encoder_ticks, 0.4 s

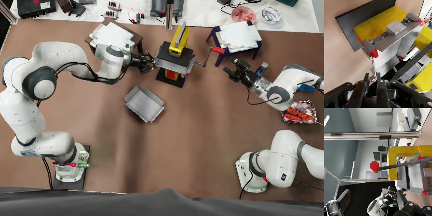R joints -109 48 120 -158 129 152 -87, 455 -296 367, 62 79 -1, -2 0 -100, 88. L joints 5 24 -40 -120 -88 148 -6, 514 67 210, 10 -87 -49, 76 -24 60, 18. Camera -145 14 1286, 35 0 -94, 5 -100 2
807,2593,3417,248,3515,3773,1057,88,2101,2316,1589,685,1051,3735,1983,18

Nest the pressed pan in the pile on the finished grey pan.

799,2611,3423,238,3513,3779,1042,88,2101,2316,1589,685,1051,3735,1983,18
